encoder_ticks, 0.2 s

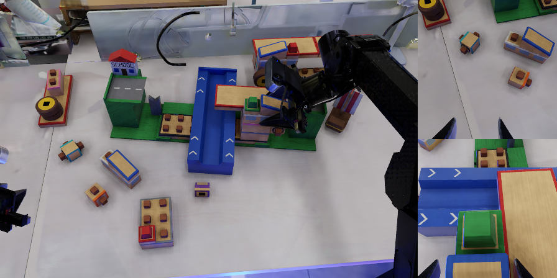R joints 4 130 115 -64 -50 -74, 470 -136 118, 5 77 -64, 99 -9 -4, 53. L joints 18 49 46 -45 23 27, 259 312 175, 67 -19 -71, -29 -96 -2, 33. Camera -2 0 710, 56 -2 -83, -2 -100 1
2094,3523,3362,1324,1482,1201,53,2248,2608,2569,1539,2309,2351,33

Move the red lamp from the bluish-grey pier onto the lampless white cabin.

2051,3522,3444,1189,1475,1139,55,2181,2605,2563,1522,2287,2490,37
